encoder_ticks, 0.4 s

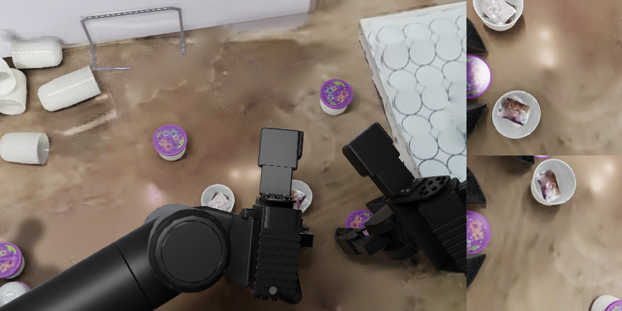R joints -31 -54 56 -117 -95 54 -47, 360 -163 12, 31 16 -94, 47 -88 1, 54. L joints -44 23 -75 -99 109 35 75, 374 -31 11, 33 -10 -94, -30 -95 0, 56. Camera 157 61 828, 38 -8 -92, -19 -98 0
1697,1429,2688,720,968,2659,1515,54,1547,2305,1196,923,3288,2451,2901,56

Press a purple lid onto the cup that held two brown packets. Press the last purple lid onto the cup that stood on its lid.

1697,1429,2689,723,966,2660,1518,40,1548,2304,1194,926,3288,2447,2907,40
